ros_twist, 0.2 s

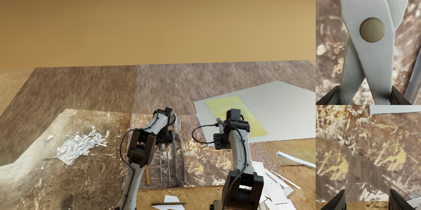R 286 -259 212, 37 0 -93, 0 -100 0, 42. L 417 5 59, 3 -3 -100, 8 -100 3, 44. Camera -300 72 1016, 74 -4 -67, -5 -100 0

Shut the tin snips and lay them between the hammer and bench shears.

right_twist: {linear: {x: 0.000, y: 0.000, z: 0.000}, angular: {x: 0.00, y: 0.00, z: 0.00}}
right_gripper: {position: 0.042}
left_twist: {linear: {x: 0.000, y: 0.000, z: -0.029}, angular: {x: 0.00, y: 0.00, z: 0.00}}
left_gripper: {position: 0.000}
